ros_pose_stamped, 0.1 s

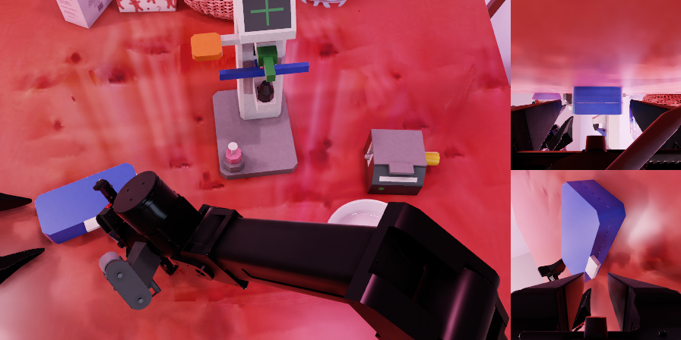R 269 216 50, 31 73 -61, -44 -46 -77, 27. L 276 346 25, 39 -82 -41, 90 44 -1, 87. Camera 0 0 711, 48 1 -88, 2 -100 0
right_pose: {position: {x: 0.2693, y: 0.2159, z: 0.0501}, orientation: {x: -0.853, y: 0.278, z: -0.038, w: 0.440}}
right_gripper: {position: 0.0272}
left_pose: {position: {x: 0.2757, y: 0.3455, z: 0.0249}, orientation: {x: 0.445, y: 0.714, z: -0.290, w: 0.457}}
left_gripper: {position: 0.0872}

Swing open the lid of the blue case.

right_pose: {position: {x: 0.2706, y: 0.2187, z: 0.0501}, orientation: {x: -0.849, y: 0.282, z: -0.033, w: 0.446}}
right_gripper: {position: 0.0263}
left_pose: {position: {x: 0.2861, y: 0.3310, z: 0.0159}, orientation: {x: 0.447, y: 0.713, z: -0.286, w: 0.458}}
left_gripper: {position: 0.0874}
